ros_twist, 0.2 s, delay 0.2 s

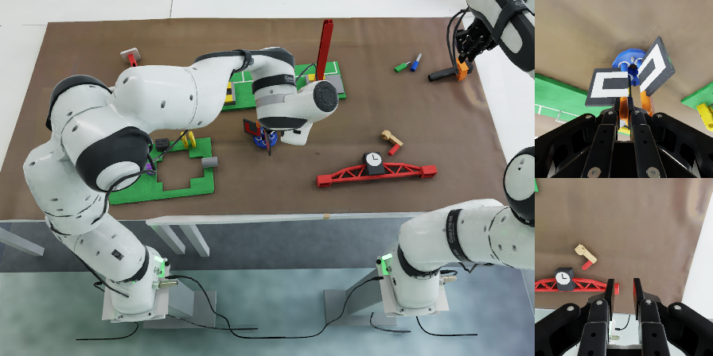R 443 -509 319, 0 0 -100, 8 -100 0, 22. L 387 -7 116, 39 31 -87, -63 78 0, 11. Camera -249 16 1089, 42 0 -91, -2 -100 -1

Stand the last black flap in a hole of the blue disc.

right_twist: {linear: {x: 0.000, y: 0.000, z: 0.000}, angular: {x: 0.00, y: 0.00, z: 0.00}}
right_gripper: {position: 0.023}
left_twist: {linear: {x: -0.003, y: -0.004, z: 0.000}, angular: {x: 0.00, y: 0.00, z: 0.00}}
left_gripper: {position: 0.000}
